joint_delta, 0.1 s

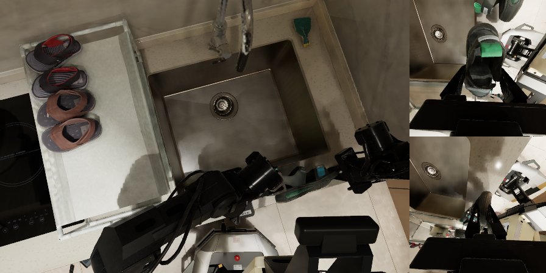R joints 27 91 -76 44 4 87, 297 -178 313, -6 27 -96, -89 -45 -7, 14. L joints -59 94 -87 53 19 26, 260 87 374, 6 -25 -97, -97 -25 1, 64. Camera 295 194 1054, 14 -3 -99, -2 -100 3

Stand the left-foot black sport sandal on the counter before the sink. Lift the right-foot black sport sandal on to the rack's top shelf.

R510473540452505490486 L508476444541498515460
